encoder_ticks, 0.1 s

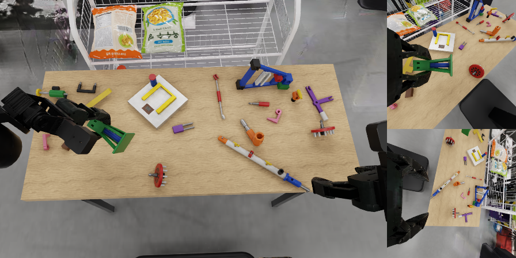R joints 45 -69 -47 -138 -131 65 -58, 307 -314 194, 42 8 -91, 19 -98 0, 94. L joints -29 58 -38 -97 -21 -15 -68, 476 248 101, 21 -33 -92, -73 57 -37, 32. Camera 157 10 846, 38 -2 -92, -3 -100 0
2561,1261,1517,473,557,2784,1390,94,1722,2705,1618,944,1808,1874,1269,32

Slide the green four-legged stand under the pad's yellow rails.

2561,1261,1517,473,557,2784,1390,94,1739,2729,1620,899,1743,1835,1340,0
